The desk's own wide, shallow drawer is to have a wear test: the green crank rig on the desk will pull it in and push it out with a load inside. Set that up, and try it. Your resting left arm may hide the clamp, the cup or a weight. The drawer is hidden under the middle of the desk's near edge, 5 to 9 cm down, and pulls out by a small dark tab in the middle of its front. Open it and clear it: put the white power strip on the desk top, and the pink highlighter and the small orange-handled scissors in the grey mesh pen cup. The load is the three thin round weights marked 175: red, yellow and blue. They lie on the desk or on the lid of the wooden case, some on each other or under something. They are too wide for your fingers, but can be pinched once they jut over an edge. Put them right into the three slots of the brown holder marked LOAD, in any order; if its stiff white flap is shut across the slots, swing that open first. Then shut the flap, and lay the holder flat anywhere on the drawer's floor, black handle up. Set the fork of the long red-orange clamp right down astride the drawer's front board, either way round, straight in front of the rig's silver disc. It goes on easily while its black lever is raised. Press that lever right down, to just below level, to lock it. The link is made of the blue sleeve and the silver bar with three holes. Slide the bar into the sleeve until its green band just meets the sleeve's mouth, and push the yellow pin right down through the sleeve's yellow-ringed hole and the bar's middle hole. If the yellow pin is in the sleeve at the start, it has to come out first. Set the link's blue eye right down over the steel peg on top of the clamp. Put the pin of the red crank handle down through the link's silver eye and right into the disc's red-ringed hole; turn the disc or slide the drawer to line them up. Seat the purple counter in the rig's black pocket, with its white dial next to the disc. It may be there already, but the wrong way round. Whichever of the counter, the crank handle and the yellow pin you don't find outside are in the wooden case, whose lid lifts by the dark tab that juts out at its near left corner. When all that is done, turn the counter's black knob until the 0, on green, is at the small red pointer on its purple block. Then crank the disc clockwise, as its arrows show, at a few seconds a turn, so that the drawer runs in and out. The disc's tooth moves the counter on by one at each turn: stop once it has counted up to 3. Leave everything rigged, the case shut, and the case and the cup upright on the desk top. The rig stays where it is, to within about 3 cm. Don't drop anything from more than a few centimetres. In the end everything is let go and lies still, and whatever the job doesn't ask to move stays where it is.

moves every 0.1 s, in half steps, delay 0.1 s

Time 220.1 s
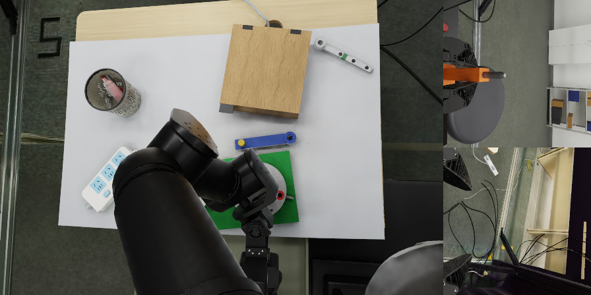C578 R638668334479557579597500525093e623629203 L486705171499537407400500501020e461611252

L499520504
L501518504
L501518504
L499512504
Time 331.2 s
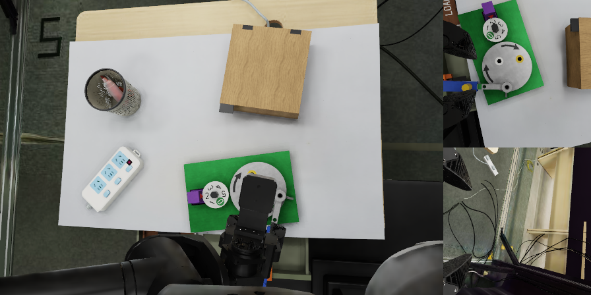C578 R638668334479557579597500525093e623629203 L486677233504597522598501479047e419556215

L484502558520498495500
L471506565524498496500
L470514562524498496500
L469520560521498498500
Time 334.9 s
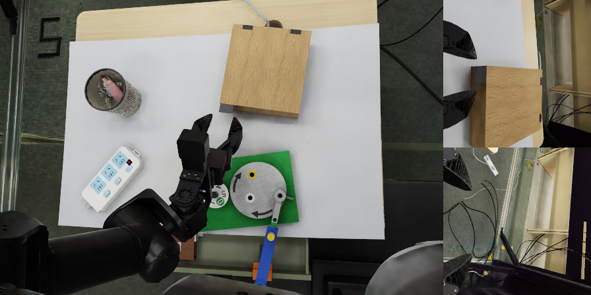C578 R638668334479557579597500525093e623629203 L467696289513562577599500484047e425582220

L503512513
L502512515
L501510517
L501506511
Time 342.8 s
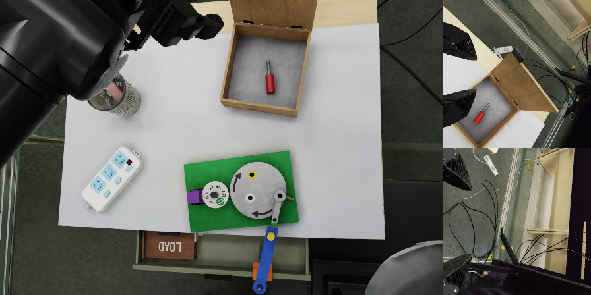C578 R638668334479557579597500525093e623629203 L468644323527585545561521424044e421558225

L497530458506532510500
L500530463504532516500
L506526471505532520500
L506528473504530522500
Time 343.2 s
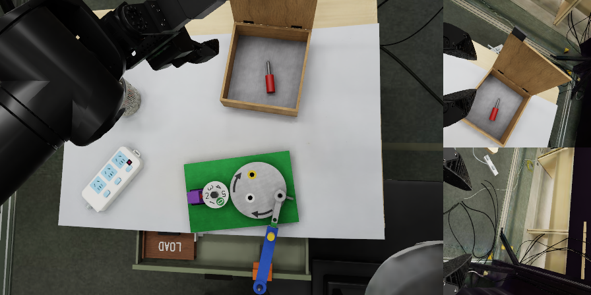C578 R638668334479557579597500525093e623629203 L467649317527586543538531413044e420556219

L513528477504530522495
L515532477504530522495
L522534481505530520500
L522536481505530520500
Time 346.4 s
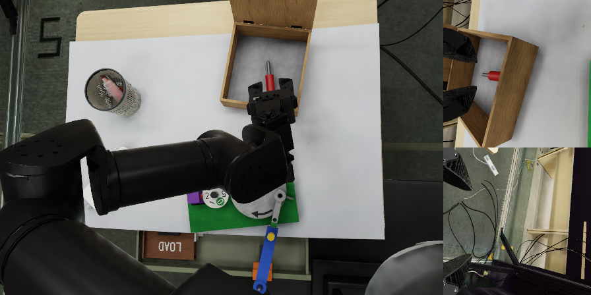C578 R638668334479557579597500525093e623629203 L492697307495581559401503488035e435590242

L504512495500508506500
L501506498501504504500
L499504498
hold
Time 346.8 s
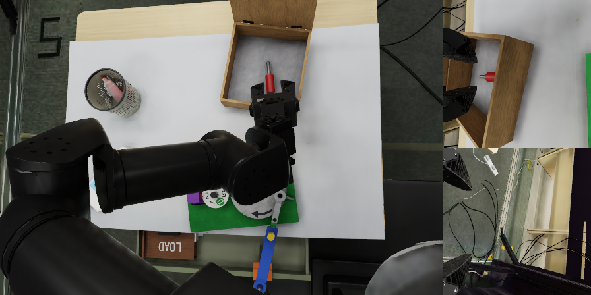C578 R638668334479557579597500525093e623629203 L493699307495580559400500492035e436592243

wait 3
L498526506
L499544512
L499544512498500501500
L498526506
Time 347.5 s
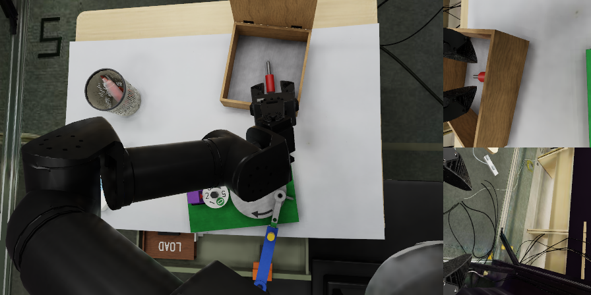C578 R638668334479557579597500525093e623629203 L493706309494581559400499492035e439594245

L500520508
L500522508
L500520508
L501512504
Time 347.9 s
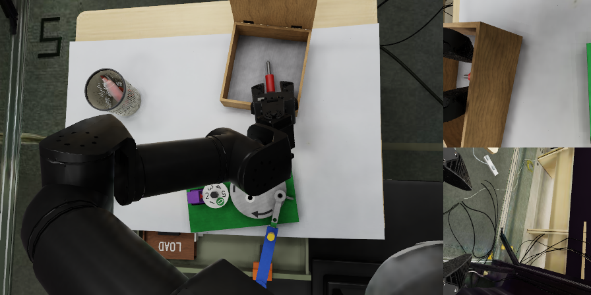C578 R638668334479557579597500525093e623629203 L493710310494581559400499492035e441596245

L501510504
L500510506
L498510506
L500510506
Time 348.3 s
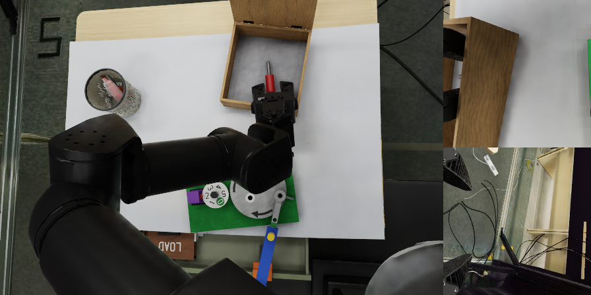C578 R638668334479557579597500525093e623629203 L492712310494581559400499492035e442598246

L501510504
L501510504
L499508502
L500504500501500498473
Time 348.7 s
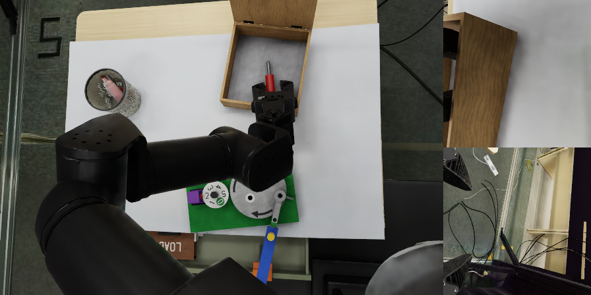C578 R638668334479557579597500525093e623629203 L493713312495581559400499492035e443599246

L499504498498500499473
L495504496498500501480
L497504495498500501488
L497504495498500499488
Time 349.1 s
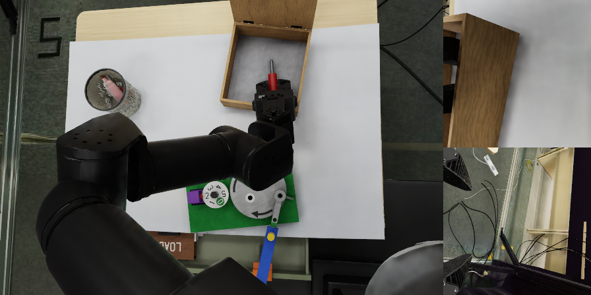C578 R638668334479557579597500525093e623629203 L493713312495580559400500492020e443599246

L497504495498500499488
L497504495
L497504495
L497504495
L497504495
L497504495
L497504495
L497504495
L497504495
L497504495
L497504495
L497504495
L497504495
L497504495
L497464495
L497426495
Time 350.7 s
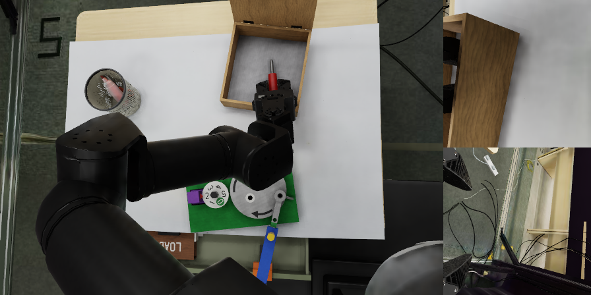C578 R638668334479557579597500525093e623629203 L493711311495581558400499493020e441597246

L499406498501496498490
L502410492502494494490
L505442483499486483490
L501468482496476476490
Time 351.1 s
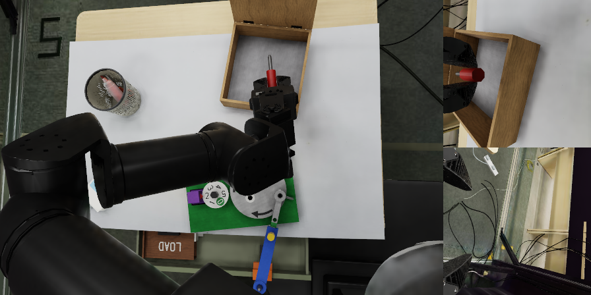C578 R638668334479557579597500525093e623629203 L493696309496582558401505487020e435590243

L501484475495472474490
L502488469496472472490
L501490467496474472490
L502490465495474474490
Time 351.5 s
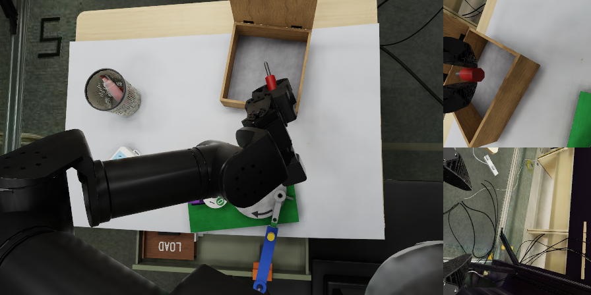C578 R638668334479557579597500525093e623629203 L493693303502584554409523467020e431588238

L501488467495472474490
L503488466496474472490
L502488465496474472490
L500490465495472474490
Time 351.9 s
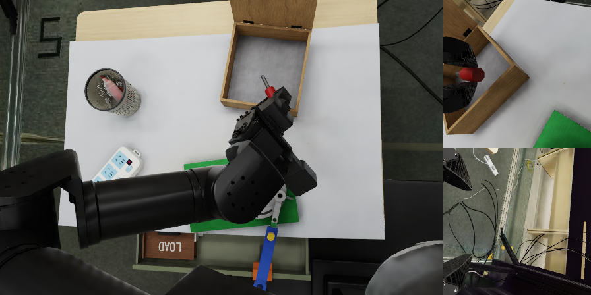C578 R638668334479557579597500525093e623629203 L494691296508585552423539449020e429586232

L503490468495472474490
L503490468495474474490
L503488468495474474490
L501488467495474474490
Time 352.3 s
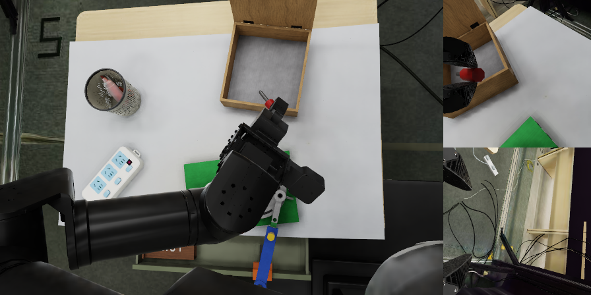C578 R638668334479557579597500525093e623629203 L495690289515585551444550434020e427584228

L503486468496472472490
L500486469496472472490
L502486469495474474490
L500486471495474474490
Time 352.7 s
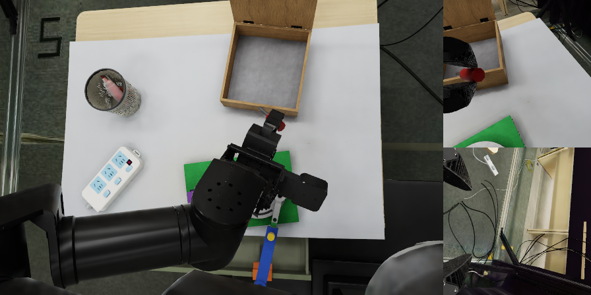C578 R638668334479557579597500525093e623629203 L495688282522583552470556423020e425580224

L502486471497474474490
L499486473497474474490
L502488469495474474490
L497488472495472474490
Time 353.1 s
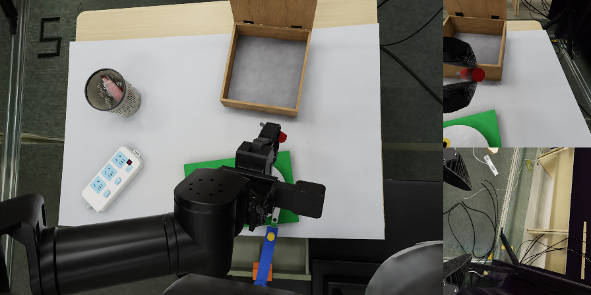C578 R638668334479557579597500525093e623629203 L496686275527580554497557418020e423575221

L500488471495472474490
L498488470497474474490
L496492470495474474490
L493494467492474475490
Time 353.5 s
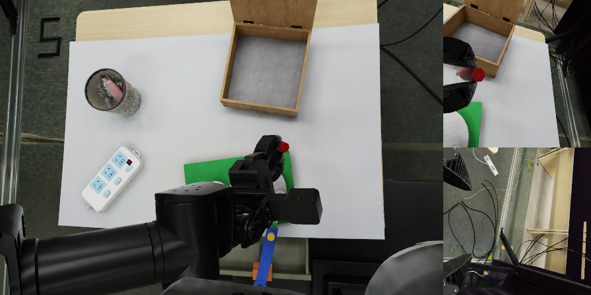C578 R638668334479557579597500525093e623629203 L498683269533575557526551418020e421571219

L493494467494474476490
L495494465494472476490
L494496463492472475490
L498494464494474476490
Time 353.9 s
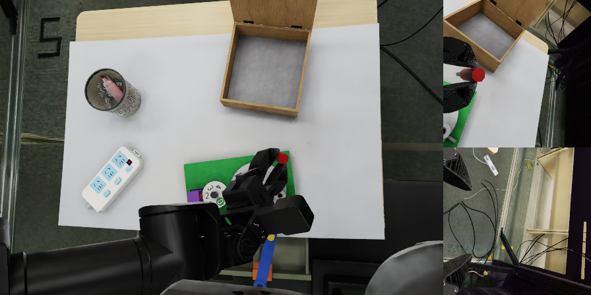C578 R638668334479557579597500525093e623629203 L498681263536570562551541424020e421569217

L494496463494474476490
L496496462493474473490
L498498462493474473490
L500496463492472475490
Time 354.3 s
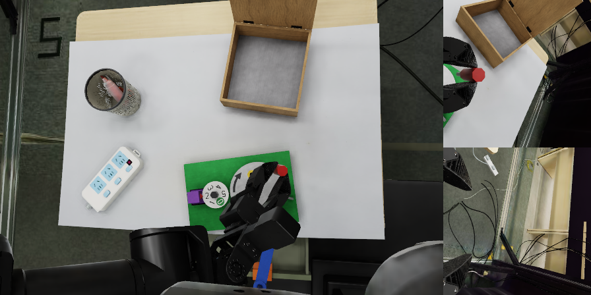C578 R638668334479557579597500525093e623629203 L498679257537565566571526435020e421570215

L501496461492472475490
L501496461493474473490
L500500463493474473490
L499502468494474476490
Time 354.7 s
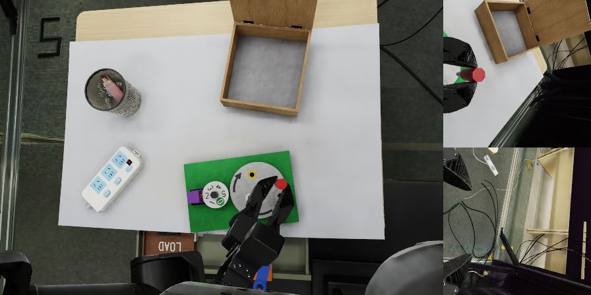C578 R638668334479557579597500525093e623629203 L498677250535561571586508450020e422574213

L500504479496484484490
L499512487497496495490
L499514496
L501514496
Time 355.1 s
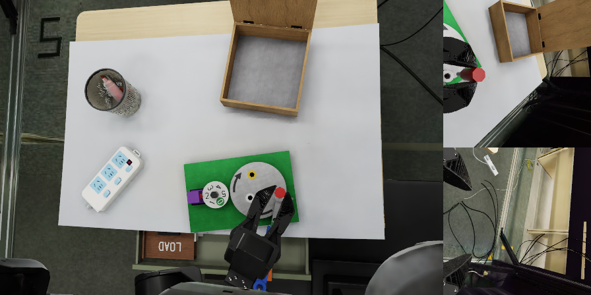C578 R638668334479557579597500525093e623629203 L498679248535560572590501456020e423578212

L501514498498498499490
L499512498
L501510498
L501512498501498498490
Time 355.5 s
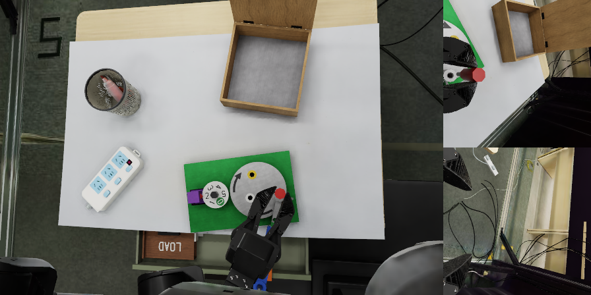C578 R638668334479557579597500525093e623629203 L498681247534560572590501457020e424580212

L501508498
L499504498
hold
hold
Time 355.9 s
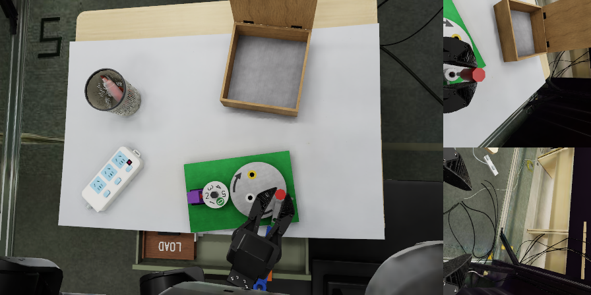C578 R638668334479557579597500525093e623629203 L498682247534560573590500457020e424582212

hold
L497506495
L497512489
L499518489
L501520496
L500520500
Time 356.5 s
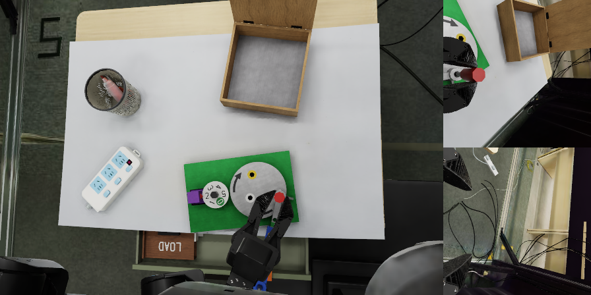C578 R638668334479557579597500525093e623629203 L498686245534560573590500457020e425585211

L500520500
L499520502
L499520502
L499512502
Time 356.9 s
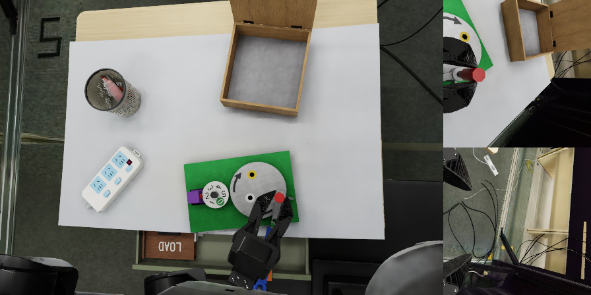C578 R638668334479557579597500525093e623629203 L498689245534560573590500457020e426587211

L499510502
L499512502
L499512502
L499510502
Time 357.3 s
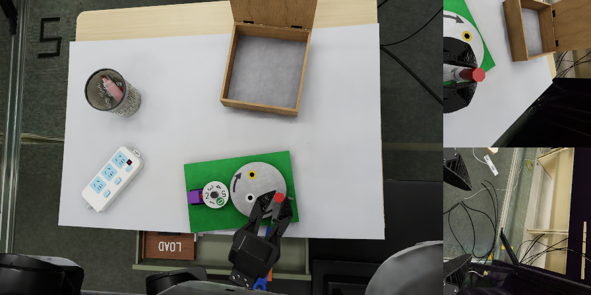C578 R638668334479557579597500525093e623629203 L498691245534560573590500457020e427589211

L499510502
L501510502
L499508502
L499502502
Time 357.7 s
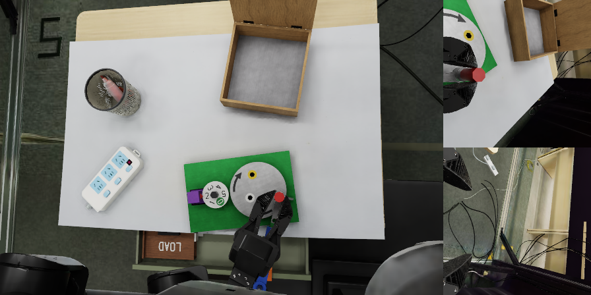C578 R638668334479557579597500525093e623629203 L498693245534560573590500457020e428590211

L499500502
hold
L499504502
L499510502
L499512502
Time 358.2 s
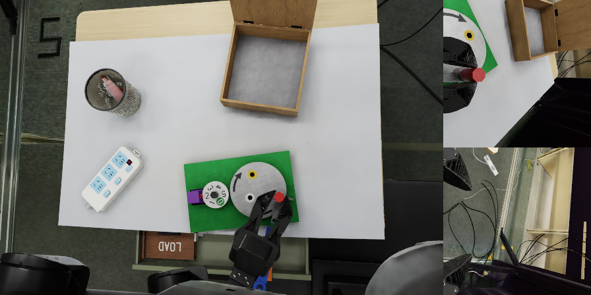C578 R638668334479557579597500525093e623629203 L498694245534560573590500457020e428591211

L501508502
L501502502
hold
L500500500500500500514
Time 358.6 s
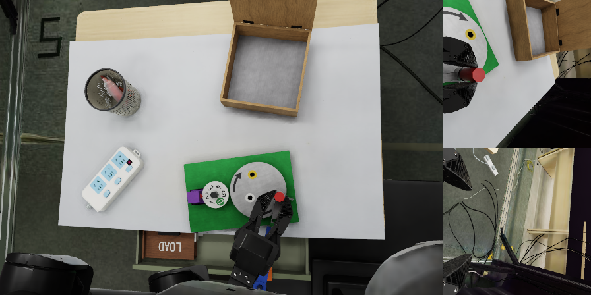C578 R638668334479557579597500525093e623629203 L498695245534560573590500457020e429592211

L500500500500500500511
L499500502500500500508
hold
hold
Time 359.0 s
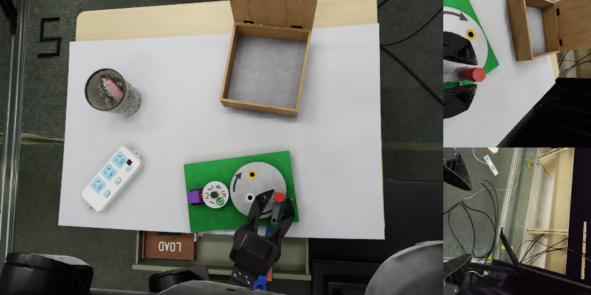C578 R638668334479557579597500525093e623629203 L498695245534560573590500457029e427589211

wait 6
L493458496
L484414491
L482424518496498501500
L486454548493498502500
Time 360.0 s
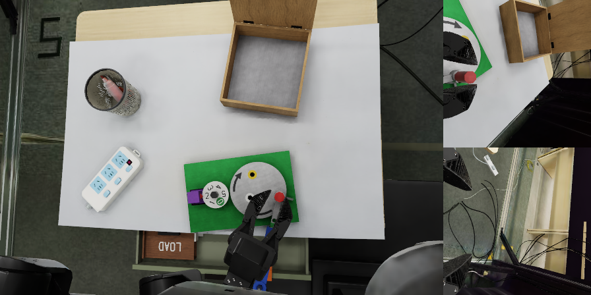C578 R638668334479557579597500525093e623629203 L495684245533561572591500458029e425582212

L489462568498498501500
L493474546
L494476544498498499507
L491476554496498501507
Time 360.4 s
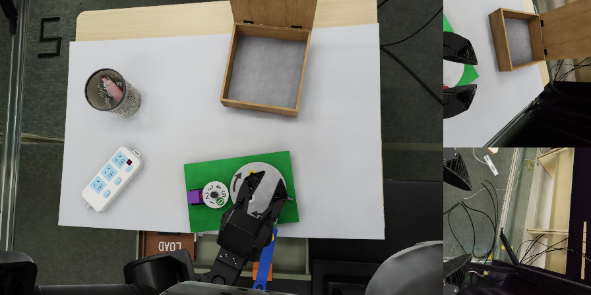C578 R638668334479557579597500525093e623629203 L493679257532564570591499459032e421572214

L488466573498498501505
L495476548
L495474548500498500500
L491476554
